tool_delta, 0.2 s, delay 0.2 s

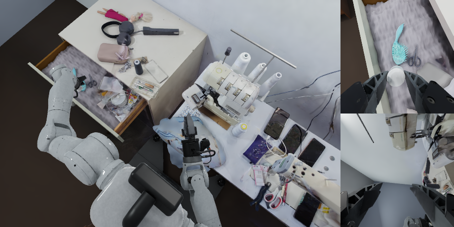R 64 813 243, -11 -21 97, -10 98 20, 69. L -539 1097 512, -18 95 25, 82 0 58, 34. Camera 1044, 0 95 31, 100 0 0

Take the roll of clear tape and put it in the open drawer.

R500500500500500500501 L491497523500500500466
